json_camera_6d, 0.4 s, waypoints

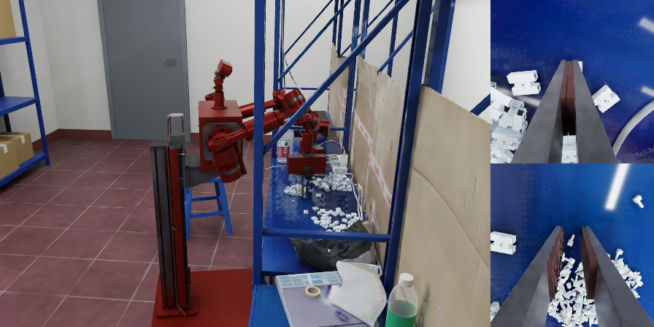R 259 126 1921, -1 94 34, -99 3 -10, 14. L 310 70 2093, 0 94 34, -33 -32 89, 0. Base. Camera 804, 0 -94 -34
{"right": {"position": [0.259, 0.126, 1.921], "rotation": [0.103, 0.340, -0.935, -0.995, 0.030, -0.098], "gripper": 0.014}, "left": {"position": [0.310, 0.070, 2.093], "rotation": [-0.944, 0.112, -0.311, -0.331, -0.317, 0.889], "gripper": 0.000}, "base": [0.000, 0.000, 0.000]}

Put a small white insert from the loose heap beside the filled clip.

{"right": {"position": [0.259, 0.125, 1.921], "rotation": [0.103, 0.340, -0.935, -0.995, 0.030, -0.098], "gripper": 0.014}, "left": {"position": [0.310, 0.061, 2.091], "rotation": [-0.945, 0.108, -0.308, -0.327, -0.320, 0.889], "gripper": 0.023}, "base": [0.000, 0.000, 0.001]}
